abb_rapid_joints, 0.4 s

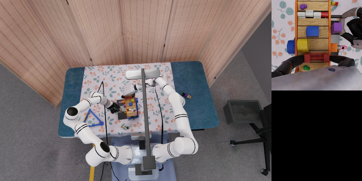R joints 89 -89 25 -28 5 -60 256, 434 73 211, -19 1 -98, -7 100 2, 51, tips -10 91 129, -21 131 150, -26 82 95, -39 82 75, -56 86 66. L joints -61 -66 -34 -78 -118 49 129, 333 136 150, -39 -89 -25, 51 2 -86, 7, tips 12 97 107, 37 114 136, 39 81 90, 54 82 79, 65 87 60. Camera -110 31 1359, 46 -1 -89, -7 -100 -2
T_ROB_R: MoveAbsJ [89.0,-89.0,24.6,-27.7,4.6,-60.1,255.6], vmax, fine, tool0;
T_ROB_R: g_MoveTo 50.7;
T_ROB_R: Set_thumb [-9.8,90.8,128.8];
T_ROB_R: Set_index [-21.3,131.3,150.3];
T_ROB_R: Set_middle [-26.5,81.8,94.8];
T_ROB_R: Set_ring [-39.4,82.2,75.4];
T_ROB_R: Set_little [-56.5,86.4,66.4];
T_ROB_L: MoveAbsJ [-60.8,-65.6,-34.4,-78.0,-118.1,49.0,128.6], vmax, fine, tool0;
T_ROB_L: g_MoveTo 6.8;
T_ROB_L: Set_thumb [12.2,96.9,106.9];
T_ROB_L: Set_index [37.5,114.1,136.4];
T_ROB_L: Set_middle [38.9,81.3,89.9];
T_ROB_L: Set_ring [54.2,82.1,78.7];
T_ROB_L: Set_little [65.0,87.1,60.2];

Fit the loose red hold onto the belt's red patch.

T_ROB_R: MoveAbsJ [90.2,-87.9,24.6,-26.3,4.4,-61.9,257.3], vmax, fine, tool0;
T_ROB_R: g_MoveTo 67.6;
T_ROB_R: Set_thumb [-10.4,88.2,131.6];
T_ROB_R: Set_index [-21.0,136.1,150.6];
T_ROB_L: g_MoveTo 0.0;
T_ROB_L: Set_index [37.4,113.5,136.1];
T_ROB_L: Set_ring [54.2,82.1,78.6];
